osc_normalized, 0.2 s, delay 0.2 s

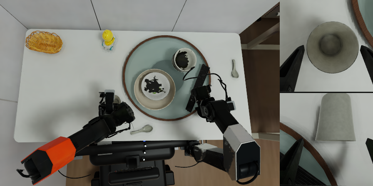R 210 -383 63, 11 -57 -82, -99 -16 -2, 87. L 233 91 89, 57 1 -82, 0 -100 -1, 81. Camera 150 7 853, 17 -5 -98, -1 -100 5

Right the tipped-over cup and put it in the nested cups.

[0.006, -0.032, -0.044, 0.000, 0.000, 0.000, -0.98, -0.030, -0.001, 0.038, 0.000, 0.000, 0.000, -0.82]
